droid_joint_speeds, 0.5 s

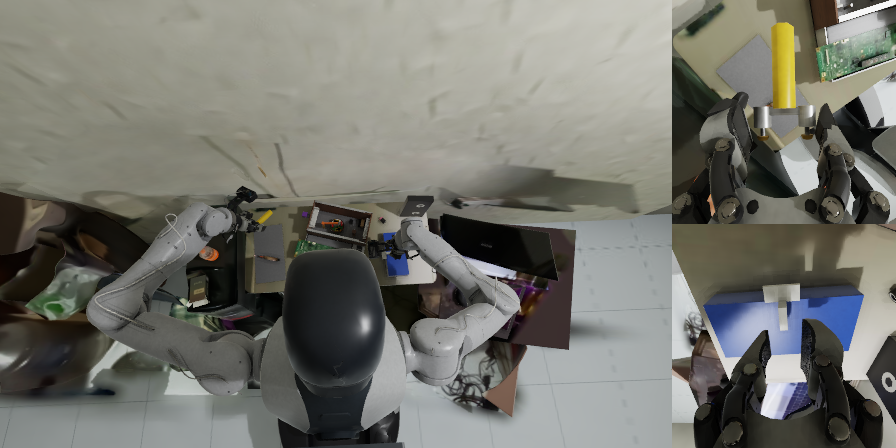R joints -44 -32 30 -105 -40 -48 70, 348 -242 42, 0 15 -99, 100 3 1, 28. L joints -26 -23 33 -101 -16 -6 -49, 434 272 199, 20 -37 -91, -51 -83 23, 59. Camera 70 -22 1280, 31 0 -95, -5 -100 -2

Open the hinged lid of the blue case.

[-0.03, -0.04, -0.02, 0.09, -0.10, -0.05, -0.11, 0.77, 0.00, 0.00, 0.00, 0.00, 0.00, 0.00, 0.00, 0.85]
